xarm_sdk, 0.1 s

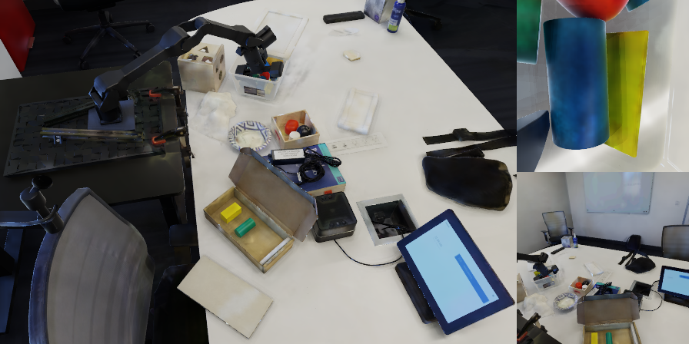R 550 217 39, 34 3 -94, 85 -45 29, 77. Camera 243 -975 1045, 14 60 -79, 97 -22 1
arm.set_servo_cartesian([549.9, 217.2, 39.0, 162.8, -10.0, 65.2])
arm.set_gripper_position(761)

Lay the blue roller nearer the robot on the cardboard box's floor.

arm.set_servo_cartesian([548.7, 217.2, 36.7, 161.9, -8.9, 64.9])
arm.set_gripper_position(674)
